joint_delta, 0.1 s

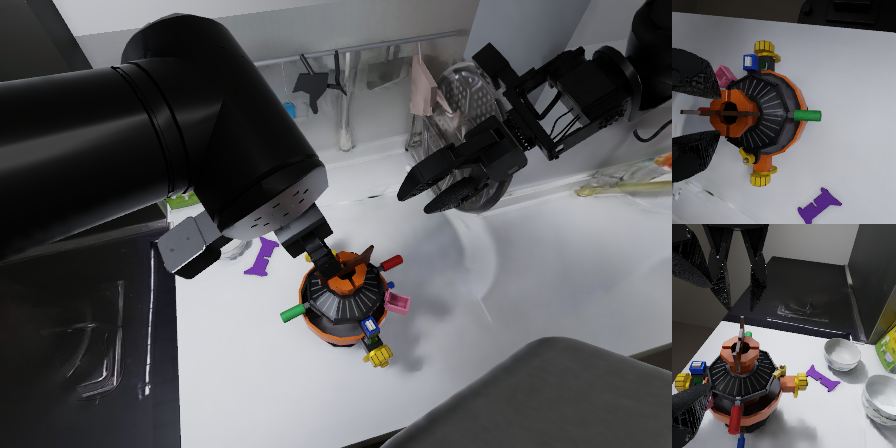R joints -136 -51 132 -85 -167 67 -1, 428 -106 331, 0 77 -64, 18 -63 -76, 92. L joints -146 23 -124 -104 -69 -56 24, 404 27 287, 7 -25 -96, 97 25 0, 32. Camera 143 81 766, 54 -15 -83, -26 -97 0

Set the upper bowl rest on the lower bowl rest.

L490550513487567478405499
